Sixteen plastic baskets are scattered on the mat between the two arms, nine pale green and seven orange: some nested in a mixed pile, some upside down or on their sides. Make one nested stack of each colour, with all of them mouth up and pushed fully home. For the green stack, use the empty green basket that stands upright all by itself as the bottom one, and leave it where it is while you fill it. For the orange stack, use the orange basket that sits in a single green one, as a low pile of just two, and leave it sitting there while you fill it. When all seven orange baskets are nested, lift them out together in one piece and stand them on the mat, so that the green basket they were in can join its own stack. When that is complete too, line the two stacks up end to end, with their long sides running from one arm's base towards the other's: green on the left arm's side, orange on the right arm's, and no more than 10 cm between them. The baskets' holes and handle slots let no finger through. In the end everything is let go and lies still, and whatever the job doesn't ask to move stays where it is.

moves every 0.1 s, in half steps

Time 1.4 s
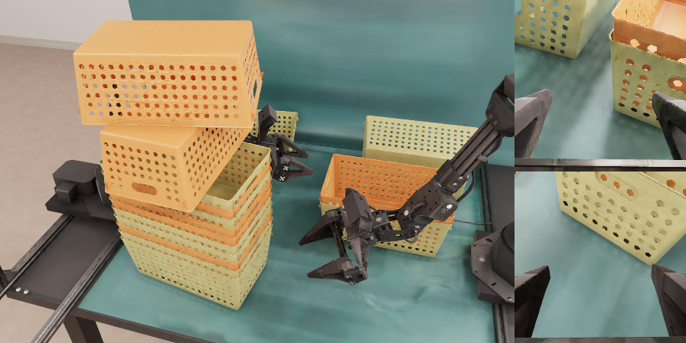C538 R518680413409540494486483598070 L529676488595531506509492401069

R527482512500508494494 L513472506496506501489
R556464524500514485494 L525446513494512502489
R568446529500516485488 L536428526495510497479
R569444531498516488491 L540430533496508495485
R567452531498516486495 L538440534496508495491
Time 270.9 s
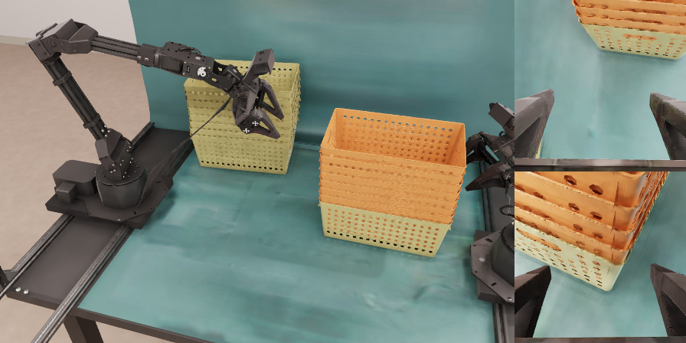C538 R611671463416553486485501599068 L511647481575567497487510401067

L528544470494506475500
L527542473493506473500
L531550471490506470500
L534556468487510464500
L534556468487512464500
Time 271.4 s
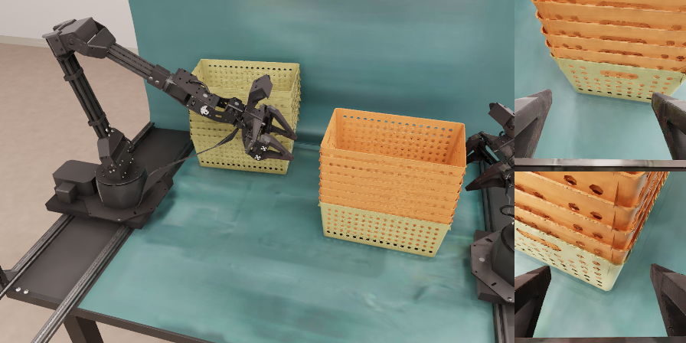C538 R611671463416553486485501599068 L519657475588547489485505401068

L530554469488518464500
L527550479488516464500
L516534491490510476500
L513528496491506480500
L512526492491508480500
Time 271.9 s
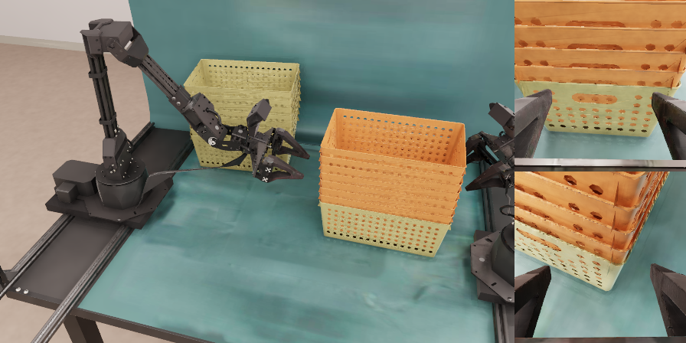C538 R611671463416553486485501599068 L525665469594526477476501403068

L510528493491508480500
L508522499493506483500
L504518501494504487500
L504512501496504487500
L506510500496504489500
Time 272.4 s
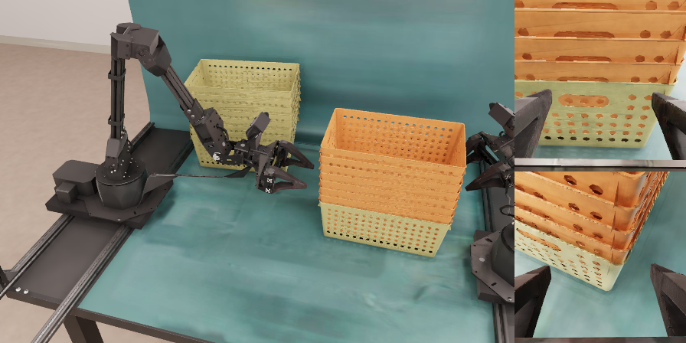C538 R611671463416553486485501599068 L527671468594515471471498404068

L508508499496504489500
L511506501496502487500
L507502502496502489500
L505496503499500492500
L504494507
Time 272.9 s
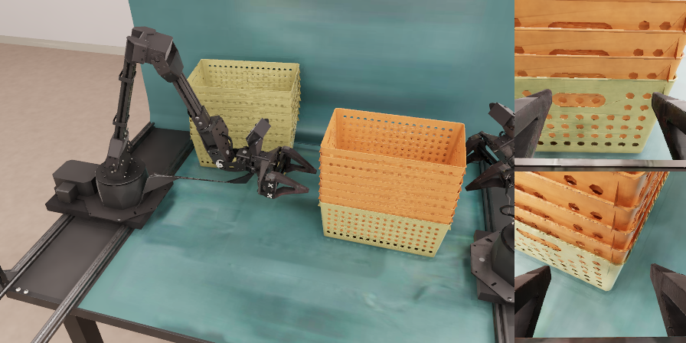C538 R611671463416553486485501599068 L528673467594510468468497405068

L502492506
L502492506
L502492506
L499494504
L501494502
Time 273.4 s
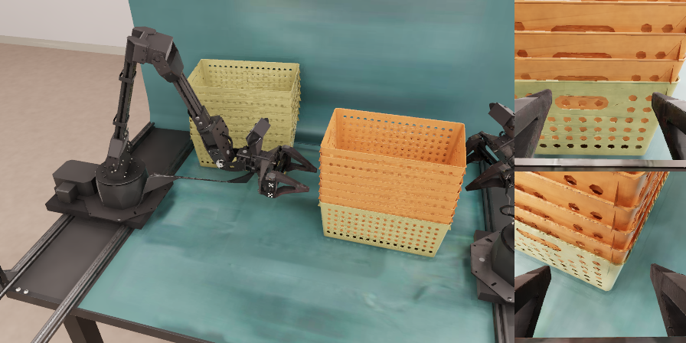C538 R611671463416553486485501599068 L529672467595509469469498405068

L501496502
L500496500
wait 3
R482502491499500504500 L513498494
R468502485501500510500 L529496491
R472502486501500508500 L525500492
R472502484499500509500 L522508489
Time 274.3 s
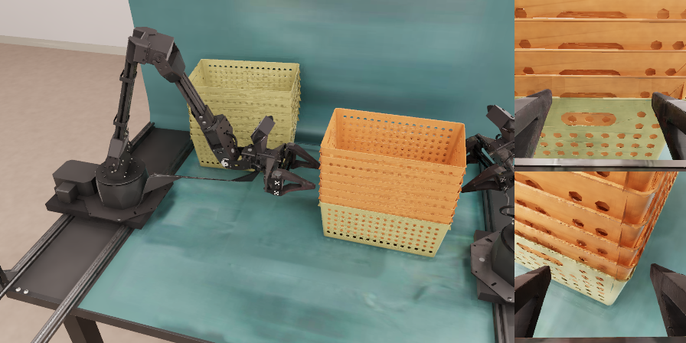C538 R607671462414549487486501599068 L532671468595507470470499405068

R472502486499500509500 L521508487
R475502487 L517510486
R484502490 L508510491
R493502492 L504508492
R496502495 L500510494
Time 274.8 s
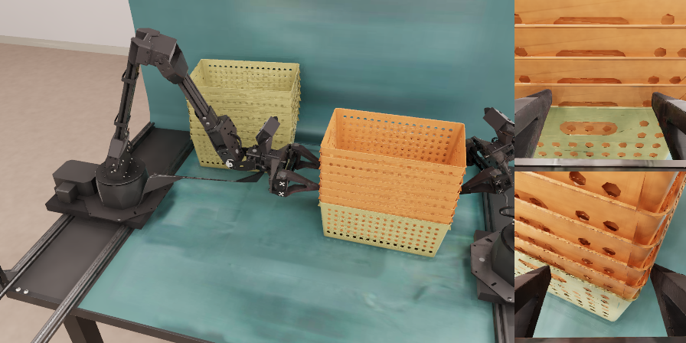C538 R604672460412546487486500599068 L535671467595507470470499405068

R496500495 L500508494
R496500495 L500508494
R496502495 L500506494
R496502495 L501504496
R497500497
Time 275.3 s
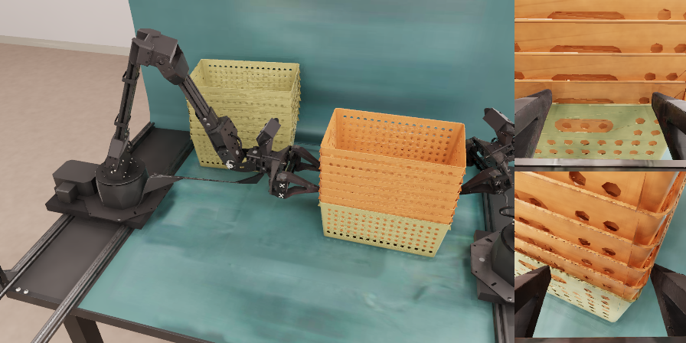C538 R604672460412546488486500599068 L535672466595508469469498405068

R494500496 L506502498
R488500495 L510502497
R486500494 L512496498499500498500
R486498494499498503500 L513492502499500496500
R486498494 L514488504
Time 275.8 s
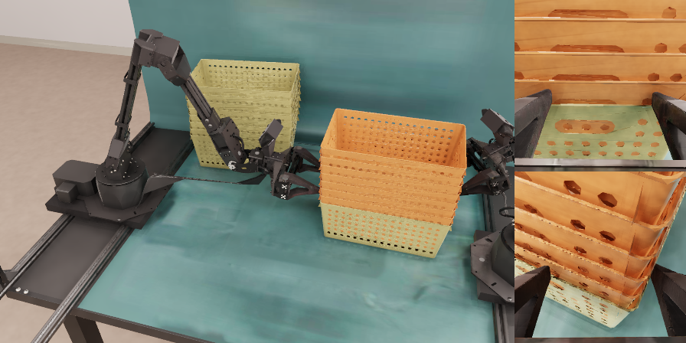C538 R602672459412546487485500599069 L536672465595508469469498405068

R484496495499496503500 L516484505498498494500
R479494494497496505500 L519480508499496492500
R477494493497496505500 L522478510499496490500
R477494495497496505500 L520478510498496492500
R480492496497496505500 L520474510498496492500
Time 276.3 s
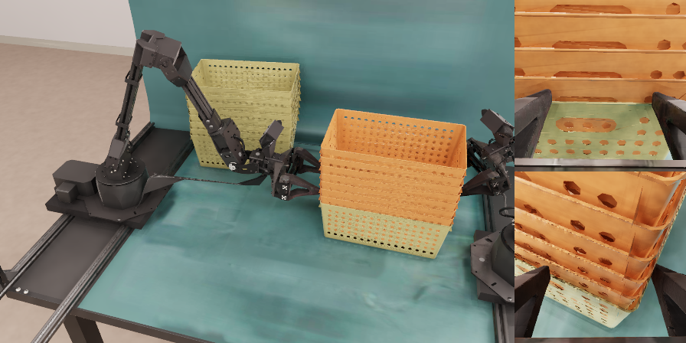C538 R602672459413547486485500599070 L536673465595508469469498405069

R478492497497496505500 L519476508499496492500
R478494497497496505500 L520474510499496492500
R479494494497498505500 L519476508499496492500
R480494496497498505500 L519474508499496492500
R480492496497498505500 L518474509498496492500
R478494497497496505500 L518474509499496492500
R480494498497498505500 L518474509499496492500
R478490497498498507500 L519466508499496490500
R479486498498498507500 L519460508499496490500
R478482497498496507500 L520450510498496488500
R479476498498498507500 L519440508498498488500
R477468499499498509500 L520422510497498484500
R477460501497498509500 L522404510496498480500
R478448503497498511500 L520388510495496477500
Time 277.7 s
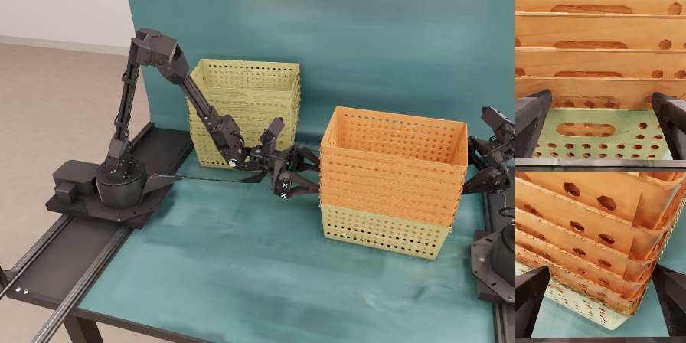C538 R602669458413547485484500599070 L536670465594509468468497405069

R478438505499500511500 L519386513495496477500
R478450505499500511500 L519402513497496478500
R478464505499500511500 L519420513498496480500
R479476507499500511500 L519436513498496482500
R479478507497500511500 L519438513496496482500
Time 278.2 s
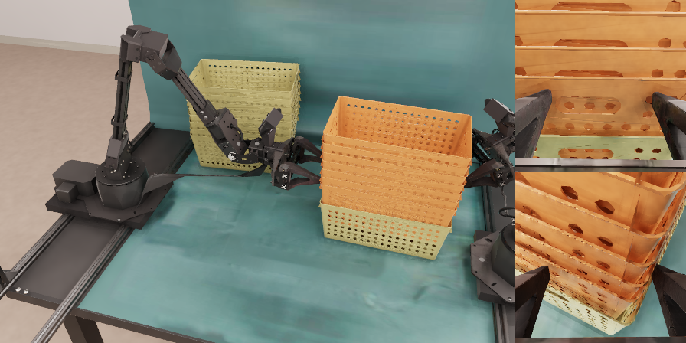C538 R602665458413547485483500599070 L536664465594506468468497405069

R479478507499500509500 L519438513496496482500
R479478507499500509500 L519440513496496482500
R479480507499500509500 L519440513496496482500
R480480509499500511500 L519442513497496484500
R480480509499500511500 L521440514499496484500
R479480507499500509500 L519440513499496484500
R481470506499500511500 L519436515496496482500
R483460507499500511500 L517428513496496482500
R484446509499500511500 L516416516496496480500
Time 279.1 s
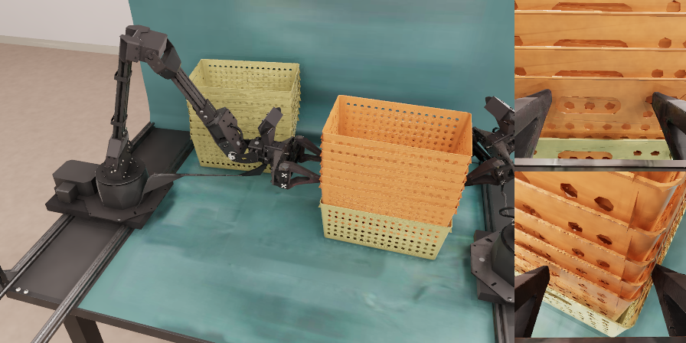C538 R602663457413546485483500599070 L536663465594505467467497406069

R484438509499500511500 L513406515495496478500
R484426509501500510500 L513398515495496477500
R484420509501500510500 L513388515495496477500
R487414511504500511500 L511384515495496477500
R487410512504500511500 L511382515495496477500
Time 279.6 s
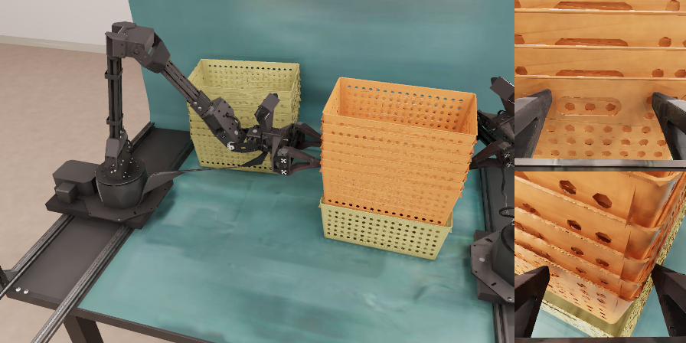C538 R602651457412545484482501598070 L536651465594498467467497406069

R485414511504500511500 L511390515495496478500
R484418509503500510500 L509396514495496478500
R484442509503502510500 L509420514496496482500
R484460509503502510500 L508440512498496486500
R487472511503500510500 L511454513498496488500
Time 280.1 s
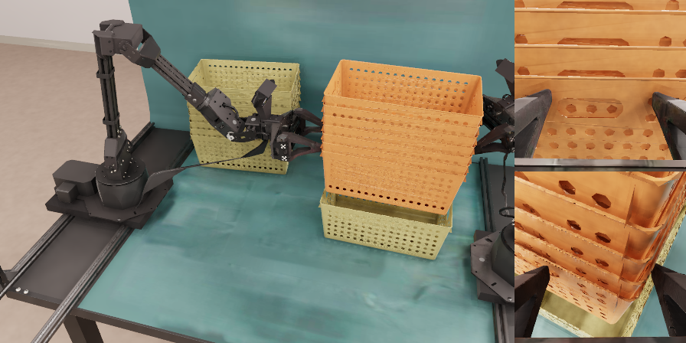C538 R602642457412544484482501598070 L536642465594493467467497406069

R487474511503500510500 L511454513498496488500
R487476511503500510500 L511456513498496488500
R487476512503502510500 L508456512498496488500
R487476511503500510500 L511456513498496488500
R487476511503500510500 L511456513496496489500
R487476512503502510500 L509458514499496490500
R487476512503502510500 L511456513498496488500
R477468505503502510500 L504452507498496488500
R468460500503500510500 L499448503496494487500
R453456485504500511500 L481444487495494485500
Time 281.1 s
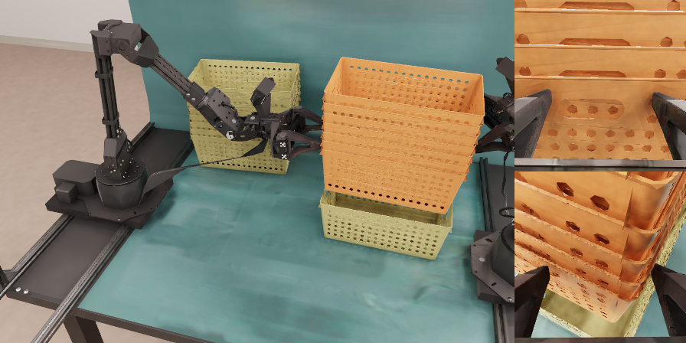C538 R601641456412545484482501598070 L535639464594490468467498405069

R439454473502500514500 L467450477496494487500
R427458460502500514500 L456462466494494489500
R420460454501502516500 L447470460495492491500
R418464453502502518500 L445472461495492491500
R420468454500504519500 L448476462493492492500
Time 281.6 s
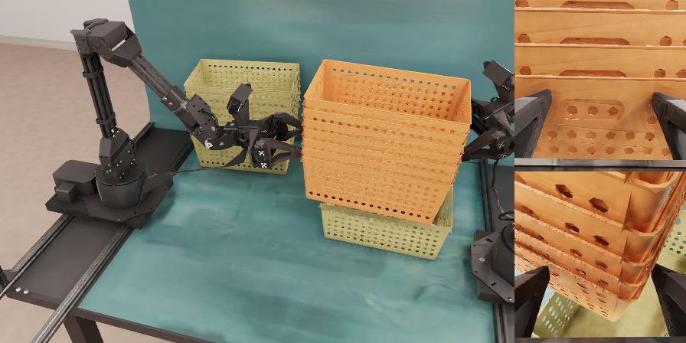C538 R589638445412545483481500598070 L524636452594486469468498405069

R422470453500504519500 L448478462493492492500
R422470453498504520500 L451486463494490494500
R427472456498506520500 L456492466494490496500
R430474459496506520500 L459498469495490497500
R437480466495506518500 L467504475496490499500
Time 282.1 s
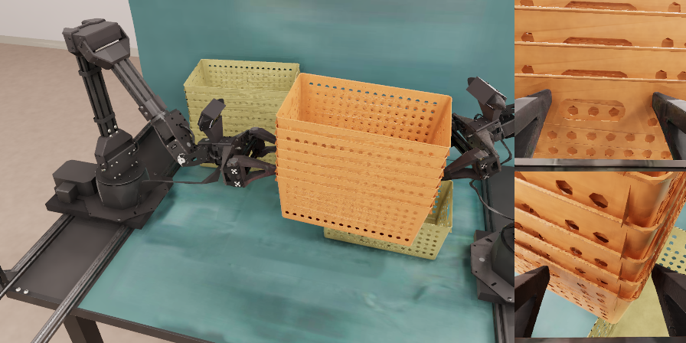C538 R576640432411542483480498598070 L511637438594485469469497405069

R440484471493508517500 L471506480496488499500
R446490475492508515500 L478516484498488501500
R449496478492510513500 L483524487498488501500
R452504482493510511500 L486534490499488503500
R451508484492512509500 L487540492501488502500
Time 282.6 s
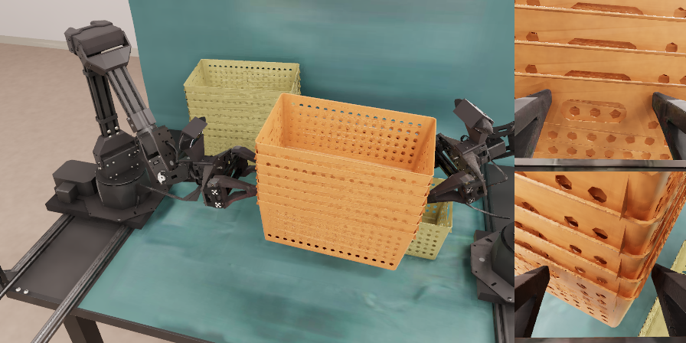C538 R567645422410540481478497598070 L502642428594486470469495405069

R450518489491512505500 L488550495501488504500
R449528493492512501500 L489556499501486504500
R450538495494512496500 L494562502501486504500
R451542497496514493500 L498566507501488504500
R452544501495516491500 L504566511502488506500
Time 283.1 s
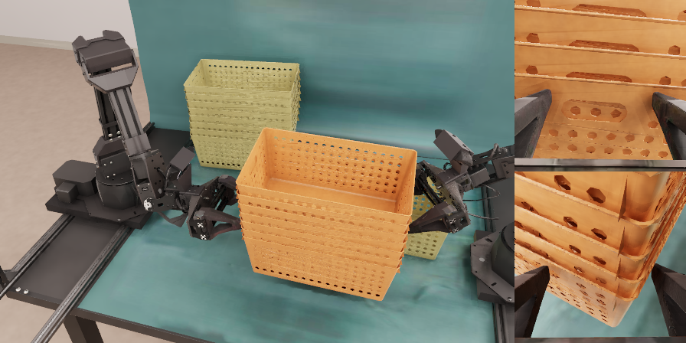C538 R560657414413545481477497597070 L495656421595491470469496405069

R453540504494516489500 L507562517501488504500
R459532509494516489500 L513556521501488504500
R464526512494516489500 L519548526499488503500
R467518515494516494500 L521536527498488501500
R470512518494516496500 L521530527497488499500
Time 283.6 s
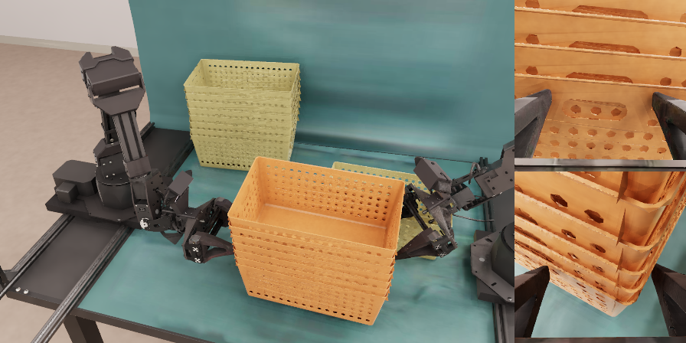C538 R557670411419556483478497598070 L492670418595497468468497405069

R473508521493514498500 L525524526497488497500
R475510521494514500500 L525522526497488499500
R476508518492512502500 L526518523495488497500
R474504519490512503500 L526514523495490497500
R474492519491512505500 L526502523494490496500
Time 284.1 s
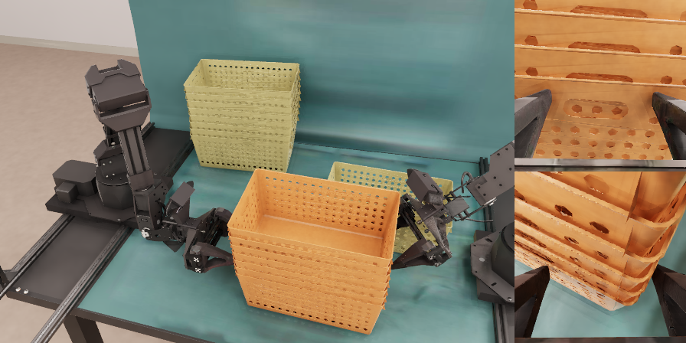C538 R557676412421559485480498598070 L491677419595499469469496405069

R476484518494512506500 L526494523496488495500
R487486519495510504500 L518490517499492496500
R495490518496510499500 L508492512501494497500
R506496519497510497500 L498494507502498499500
R511500515499508496500 L490494503504500501500
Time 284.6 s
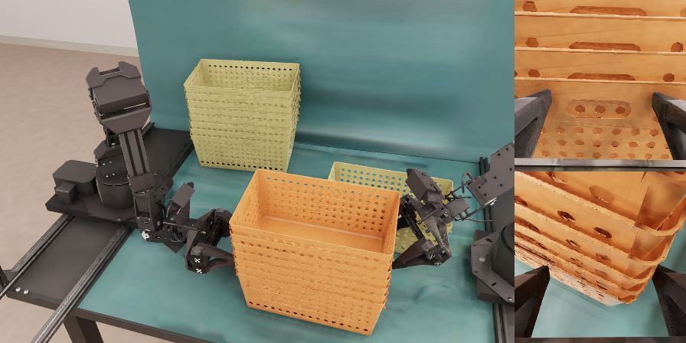C538 R558677413422560486483500598070 L492678419595499470470496405069

R524494515499506496500 L474488504
R534486514 L464480512
R526472515 L466470513
R517466513 L475464514
R506456511506498500500 L487456512
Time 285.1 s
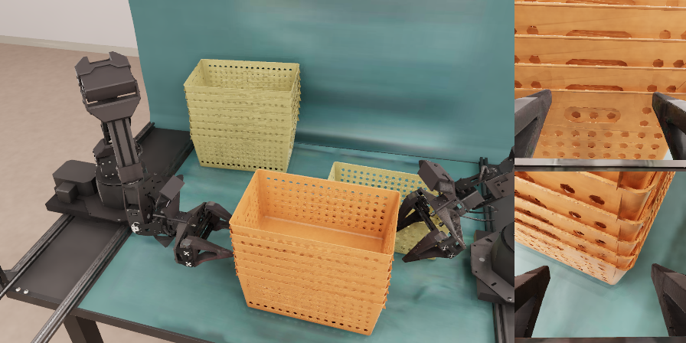C538 R564673413423562485485504599070 L487672419595499470470496405069

R497448511509498501500 L493454511
R491458511509498503500 L495468510
R489474512508500504500 L494486508
R487484512 L494498508
R487484512 L496500508
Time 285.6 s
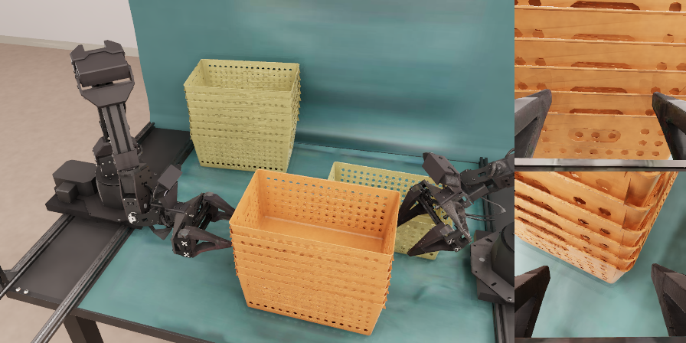C538 R565669413423562485482502598070 L487667420596499471471496405069

R487486511 L496502506
R487486512 L496502506
R491490511 L498500507
R494494508 L497500503
R497498503
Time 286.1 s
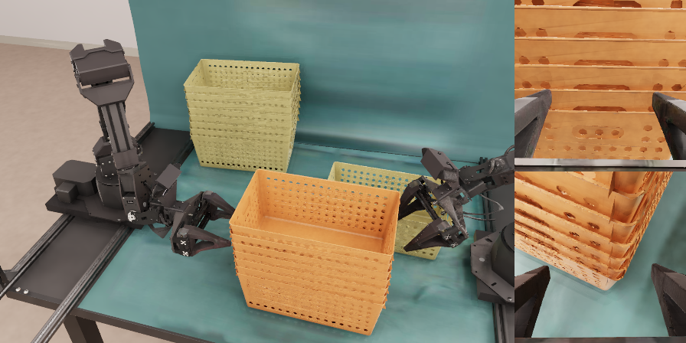C538 R563667414422561487484501599070 L486667421595499470470497405069

hold
hold
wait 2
R512494505503496497500 L498500526495498510500
R524488509506492494500 L496498552488498521500
R541474510515486487500 L502502573483496531500
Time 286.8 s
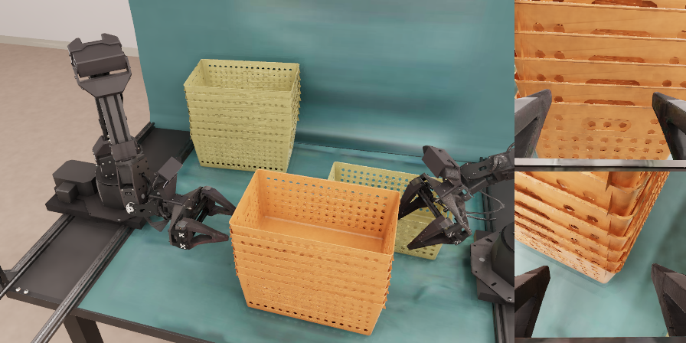C538 R566665415424564486481500598070 L485666426595505470470492405069

R552464506518482484500 L511504587482492535500
R543472503517484486500 L511506566488494527500
R540464494518484484500 L513508561485494526493
R540450481519480481500 L516512562484494528493
R533454477516480484500 L518510557487492525500
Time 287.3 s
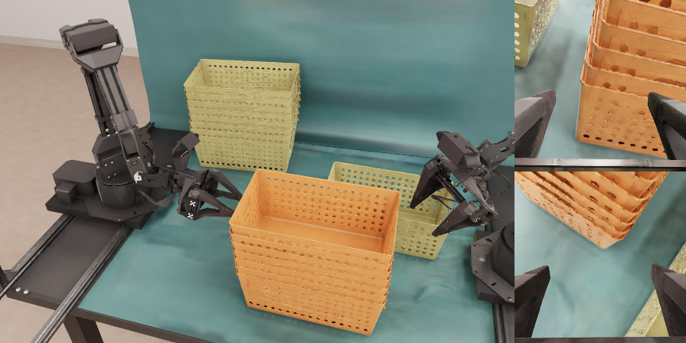C538 R575657414435574485469492595070 L487667441594522472478474406063

R526452471515478482500 L519510561485490526500
R522444464517476480500 L520512563484490530500
R514450466514478485500 L518510555487492525500
R505452463516476484500 L525510553487490525494
R495446459517478482500 L531510551484490530494
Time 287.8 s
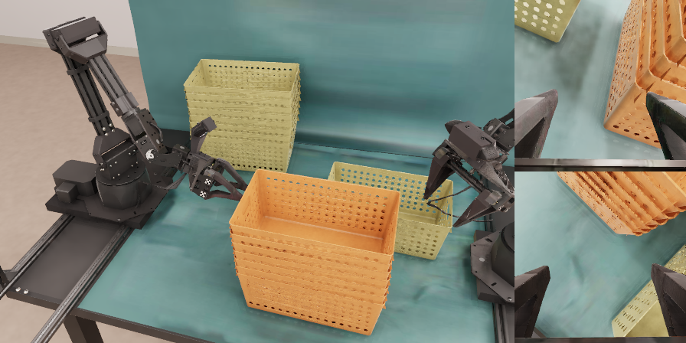C538 R578645407447584484453487588070 L490669452589538475491461409059

R494456460514478485500 L533504544487488525500
R482460455516478484500 L541496537488488523500
R469462455517482482500 L550492530488488523500
R470464451516480484500 L551492530488488523500
R463470449518482484500 L551490530490488522493
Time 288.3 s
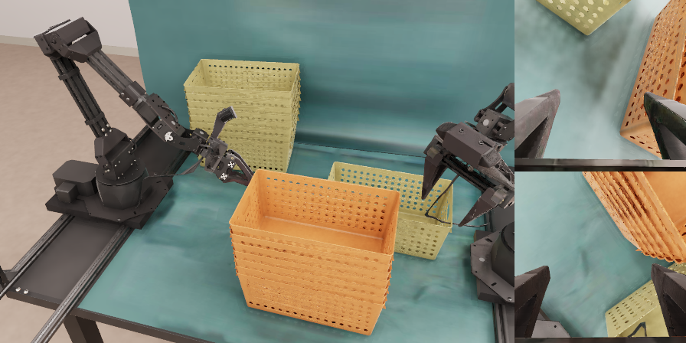C538 R573636397461591488439485578070 L497670461583552478507452413056

R454474448519484486500 L555490527491488524493
R453478444519482486500 L555490527493486523500
R451482444519482486500 L557490526493484523500
R446484444520484485500 L556488524493484523500
R446488442520484485500 L555488522491482524500
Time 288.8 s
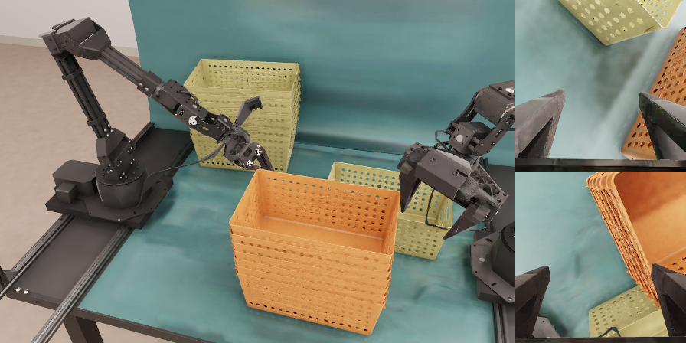C538 R561633385475597498428483567070 L506668466574566483525450417051

R466490460514490491500 L540490514492486515500
R467496462514490491500 L542488512494486514494
R455498458518488490500 L546486513495484518494
R448500449519486488500 L553484515496480520500
R446510450521484487500 L553484515498478521500
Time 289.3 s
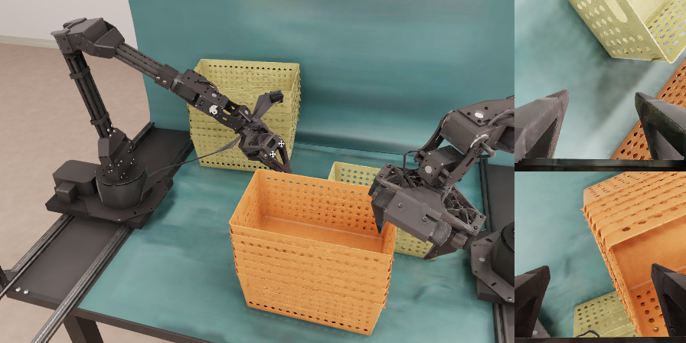C538 R550634375485598509421482559070 L513667468565575488543451424045

R446518454523484486500 L554484512499478523500
R450520461521484487500 L550482511500480521500
R454532473520486485500 L550482505500478519500
R455538483522486484500 L547484502500476519500
R457542489520488485500 L544484499500478519500
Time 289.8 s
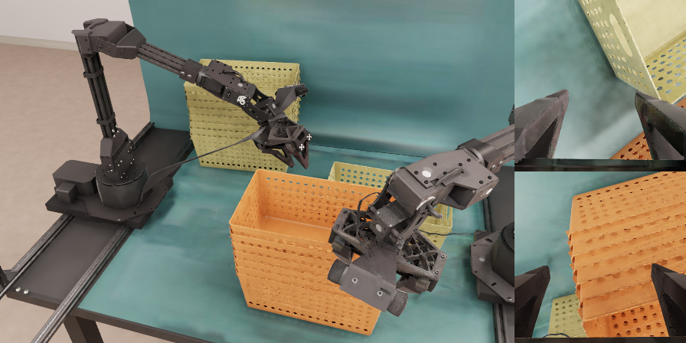C538 R538644368497597524414485548070 L521665470552586498563461433045

R460546498520488485500 L543484497499478517500
R462548506519488486500 L541484497501478516500
R462550512520490483500 L543482497501478516500
R475524512512494492500 L532484496501486510500
R477526520512494492500 L530486495501484510500
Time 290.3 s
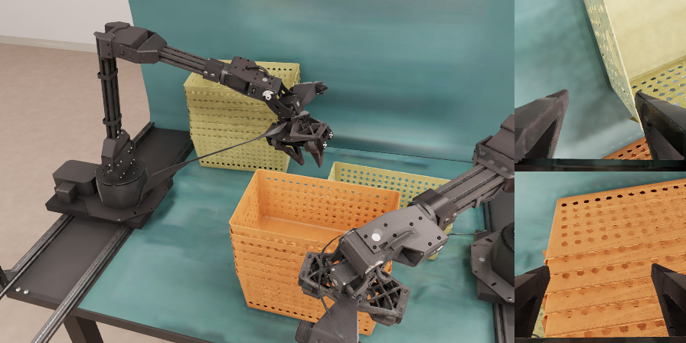C538 R530658368507592538409490540070 L527664469540592506577470443045

R472534526513492489500 L532484496502480512500
R467548529519492486500 L536484493501478516500
R476524524514496491500 L528484495501484510500
R478524528512496492500 L528484495501484508500
R478528530513494489500 L530484495501480510500
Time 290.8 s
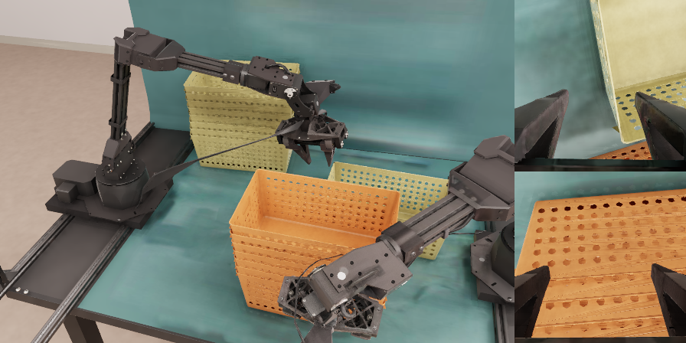C538 R525670372514587548407496535070 L532663469528595511587480454045

R477532533513494489500 L528486497502480512500
R478522530512496490500 L526484496503482510500
R485502519507496496500 L518484496501490504500
R489496518506498498500 L515486495501492502500
R491492518504498499500 L514486498501490502500
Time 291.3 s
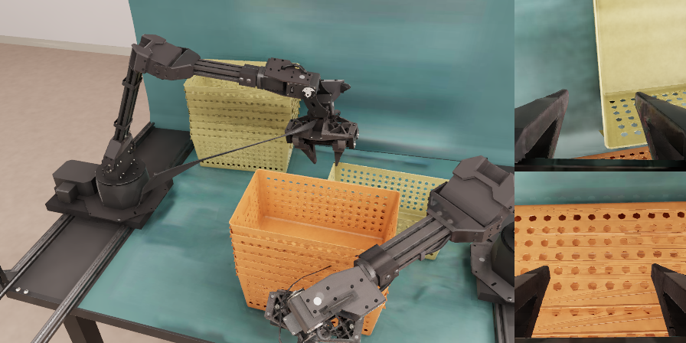C538 R521679377519581555406500533070 L535662468520597515592487462045

R491494518506496498500 L516486497501490502500
R493492517 L514486498501490502500
R493490517504498499500 L514484498500492500500
R492488515 L511486496500492500500
R492488513502498499500 L511486496500494500500
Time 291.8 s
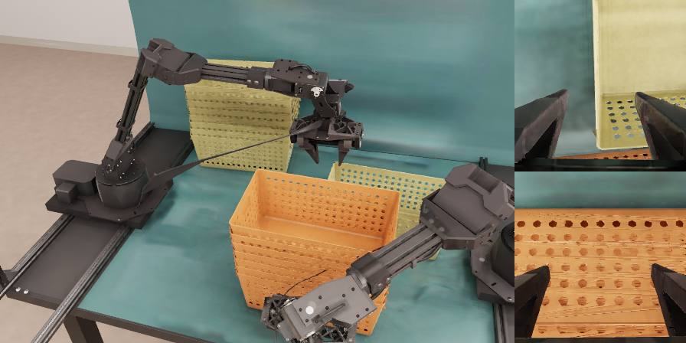C538 R520683379521579558405502532070 L536662468516597517594490467045

R492486515504498499500 L512484498500492500500
R494482513 L510486499499494498500
R496478508 L508488499
R496474506 L508488498
R497474505 L508488498
